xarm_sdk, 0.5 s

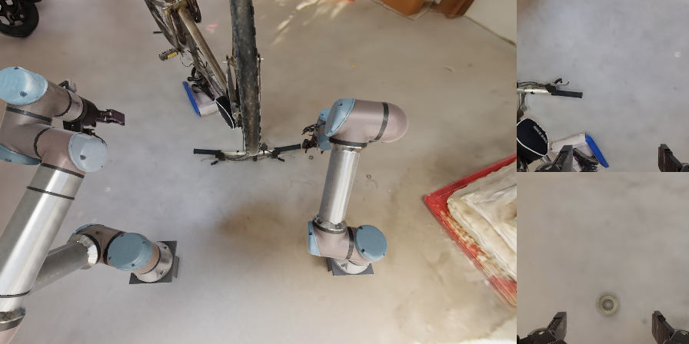R 601 -372 62, 0 1 -100, 9 100 1, 88. L 376 463 594, 47 0 -88, -1 100 -1, 87. Camera -172 -5 1198, 50 -3 -87, -4 -100 1
right.set_servo_cartesian([600.8, -372.0, 61.8, 179.6, 0.2, 175.0])
right.set_gripper_position(850)
left.set_servo_cartesian([376.0, 462.7, 593.7, -179.4, 27.8, -179.1])
left.set_gripper_position(845)

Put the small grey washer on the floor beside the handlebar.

right.set_servo_cartesian([599.0, -366.8, 48.8, 179.9, -0.3, 175.0])
